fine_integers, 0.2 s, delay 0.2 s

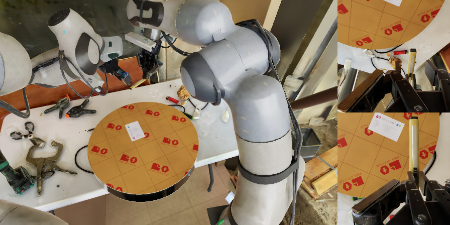R 590 -45 272, -22 26 -94, 76 65 1, 14. L 504 41 325, 29 -38 -88, 78 63 -1, 42. Camera -187 -10 865, 67 -12 -73, -17 -99 0
59000,-4513,27222,-11741,-25637,-2154,1386,50445,4086,32502,11558,24252,-3072,4218

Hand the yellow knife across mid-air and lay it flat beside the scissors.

57563,-3898,29426,-11940,-25459,-2084,14,50820,3946,32868,11418,24289,-2896,4166
